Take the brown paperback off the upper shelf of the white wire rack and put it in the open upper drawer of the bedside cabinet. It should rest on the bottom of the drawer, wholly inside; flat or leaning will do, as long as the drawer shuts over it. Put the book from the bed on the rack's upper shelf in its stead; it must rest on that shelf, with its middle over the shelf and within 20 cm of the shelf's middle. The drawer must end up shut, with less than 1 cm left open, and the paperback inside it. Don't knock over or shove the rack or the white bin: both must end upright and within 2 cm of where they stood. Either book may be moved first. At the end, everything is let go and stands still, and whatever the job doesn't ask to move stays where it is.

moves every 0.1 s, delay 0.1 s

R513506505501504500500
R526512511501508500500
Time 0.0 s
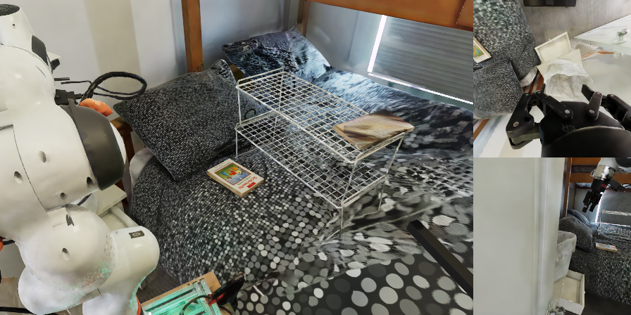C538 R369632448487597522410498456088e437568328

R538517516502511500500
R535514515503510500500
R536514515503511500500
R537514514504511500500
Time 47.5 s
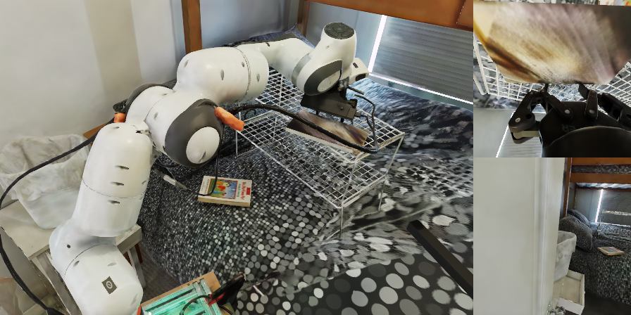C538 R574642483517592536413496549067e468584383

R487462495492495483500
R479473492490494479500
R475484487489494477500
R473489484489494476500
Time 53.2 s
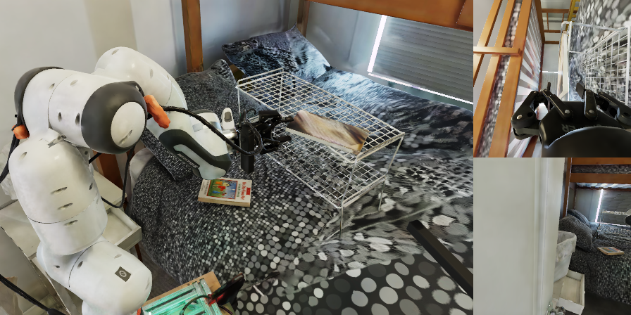C538 R543642466596498527502600500066e439568365

R516503509
R514503509
R511504508
R509504507
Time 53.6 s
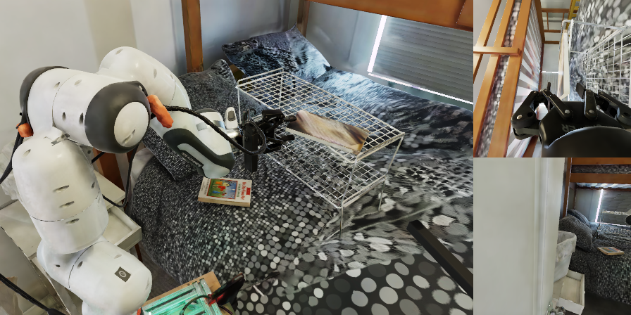C538 R545642467596498527502600500066e440568366

R507504507
R507503506
R507503506
R507503506
R507503506
R507503506
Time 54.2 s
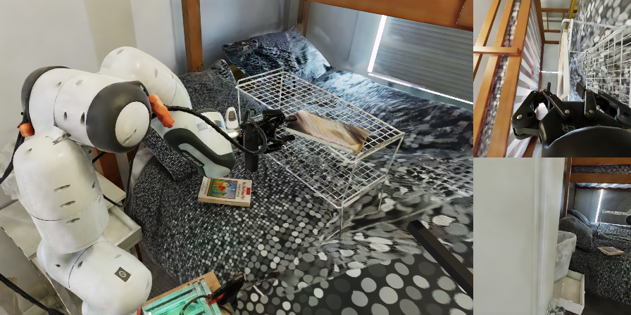C538 R545642467596499527501600500066e440568367

R507502505
R505502504
R502501503
hold
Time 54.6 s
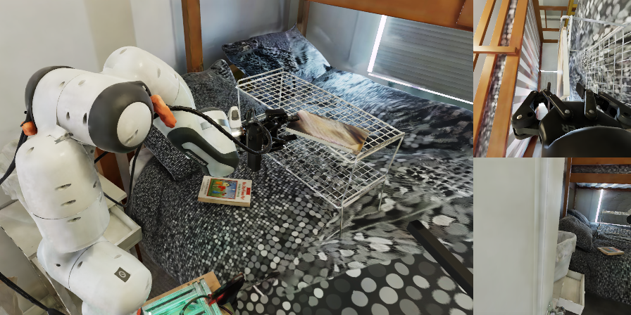C538 R547643468596500528500600500066e441568368

hold
hold
hold
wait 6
R498500499500500500460
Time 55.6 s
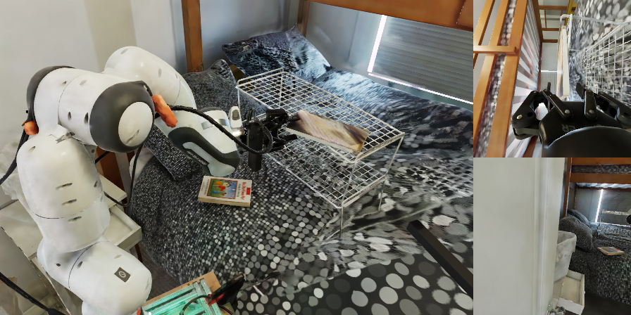C538 R547643469596500528500600500066e441568368

R498500499500500500460
R498500499500500500460
R498500499500500500460
R498500499500500500460
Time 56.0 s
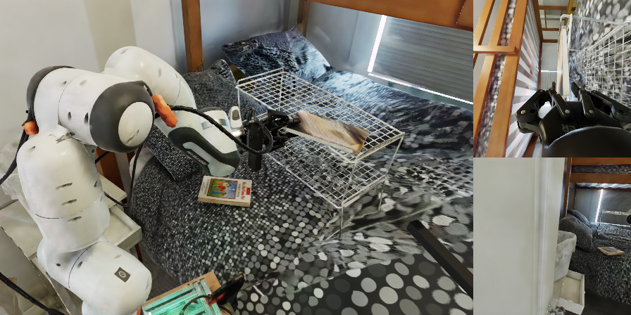C538 R547643469596500528500600500036e441568368

R499500499500500500465
R499500499500500500474
R499500499500500500483
R499500499500500500486
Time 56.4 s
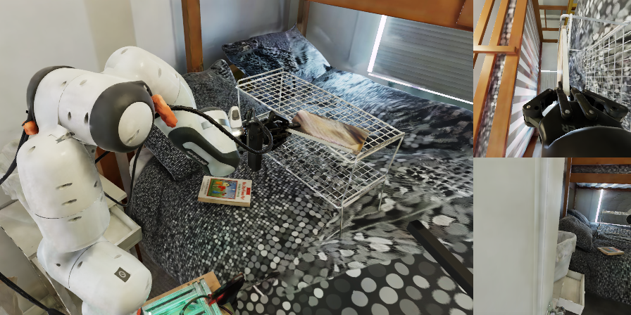C538 R547643469596500528500600500015e441568368

R499500499500500500486
R499500499500500500486
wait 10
R497494498
R496487497
R491480497
R487473496
R480469496
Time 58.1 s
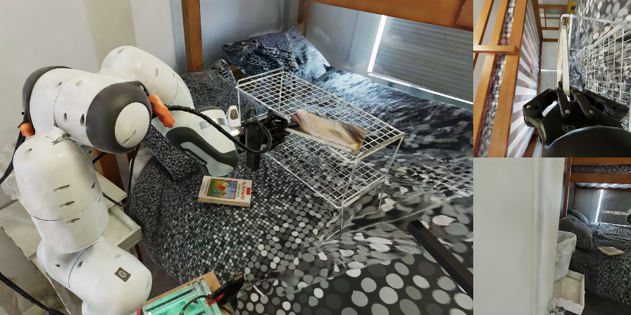C538 R544640469596501529499600501015e438567364

R474468495
R470468495
R468469495498502499490
R478476494498502499490
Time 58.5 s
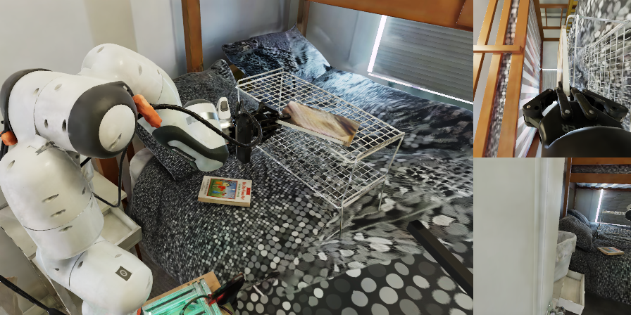C538 R536633469595501530499600502015e435566360

R489482494498502498490
R498489494498503498490
R503492495498503499490
R504493497498503499490
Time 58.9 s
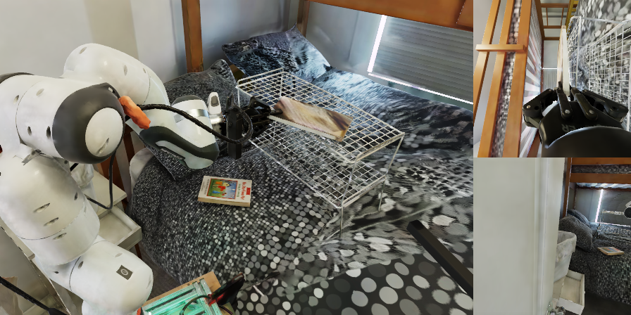C538 R532631468595501530499600502015e432565356

R504492498498503498490
R504492498498503498490
R504492498498503498490
R504492498498503498490
R505492498498503498490
R504492499498503498490
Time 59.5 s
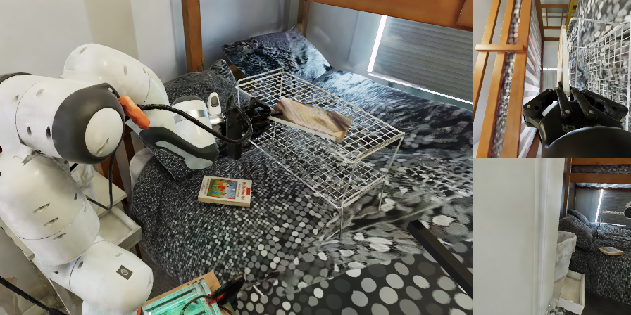C538 R533631467596501529499600501015e432565356

R503493500
R503494501
R502494502
R502494502
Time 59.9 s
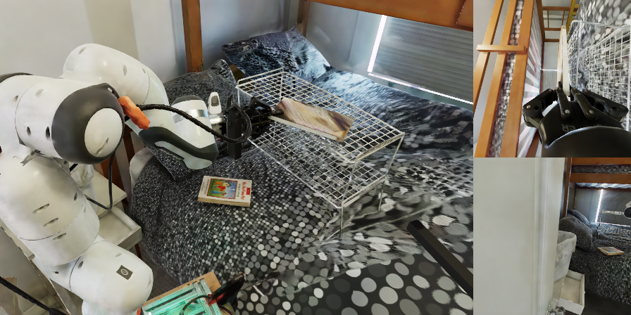C538 R533630467596500528500600500015e432565355

R502494502
R502494502
R502495502
R502495503
R501497503
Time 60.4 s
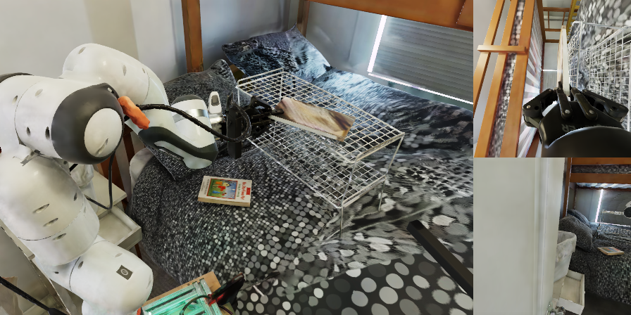C538 R533630466596500528500600500015e432565355

R501498503
R501499503
R501499503
R501499503
R501499503
R501499503
R501499502
R501500502
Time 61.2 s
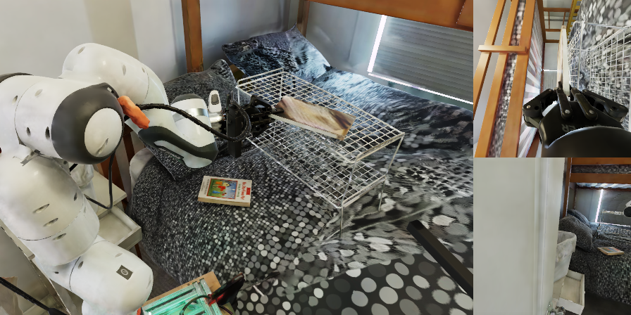C538 R533629467596500528500600500015e432565355

R501501502
R501501501
R501501501
R486501502500498501490
R471500502500497501490
R457498502500495500490
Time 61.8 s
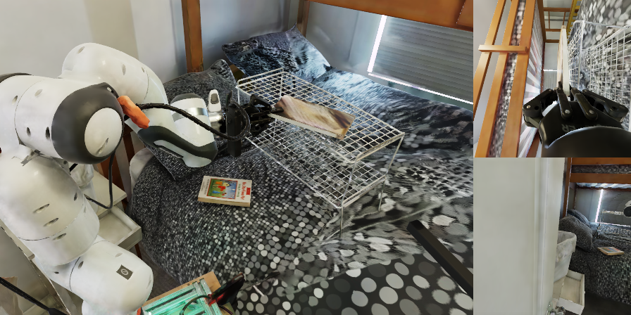C538 R531629468596500528500600500015e431565355

R463498497500496500490
R461497492500496499490
R460497489500496500490
R454497489500496500490
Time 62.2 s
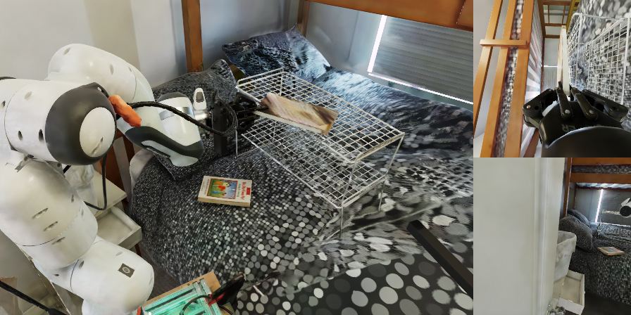C538 R518628470594501533499600500015e428565351

R463497490500497500490
R462498490500496499490
R460500490500496499490
R455503490499495500490
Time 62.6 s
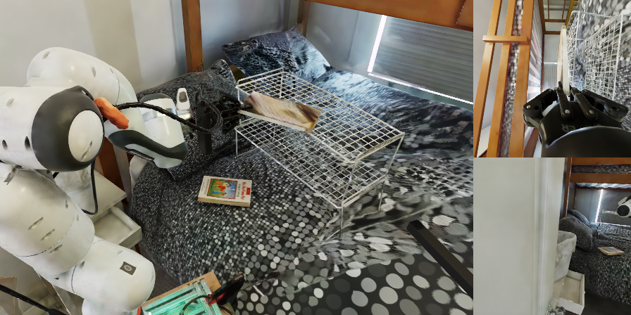C538 R508628471593501537499600500015e425565346

R464502490499496500490
R463503490500495500490
R462505490500495500490
R457508490500494500490
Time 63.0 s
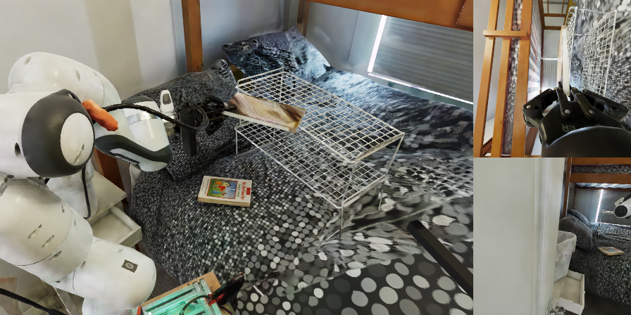C538 R496629471591502541498600499015e423565342

R466507491500495500490
R465509490499495500490
R464511490499495500490
R459514491499494501490
